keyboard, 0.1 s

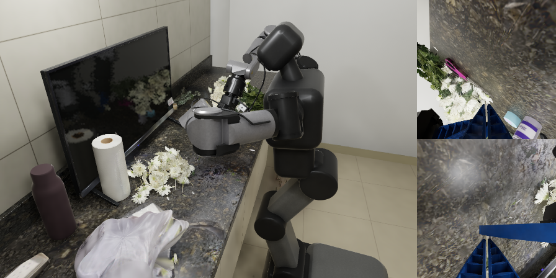R 42 623 1189, -36 82 -45, -40 -57 -72, 2. L 48 632 1171, 36 62 70, -74 64 -19, 2. Camera 720, 0 50 87, 100 0 0

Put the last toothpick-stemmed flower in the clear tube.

R> x1
